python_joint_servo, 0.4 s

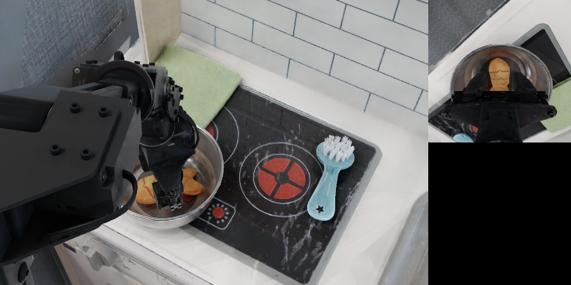R joints 22 12 36 -2 40 59, 250 102 29, 2 1 -100, 59 81 2, 41. Camera -5 -124 611, 46 29 -84, 53 -85 0
arm.servo_j([0.392, 0.204, 0.628, -0.033, 0.707, 1.038])
arm.gripper.move(0.041)

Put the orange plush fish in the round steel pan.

arm.servo_j([0.391, 0.121, 0.594, -0.030, 0.837, 1.032])
arm.gripper.move(0.056)
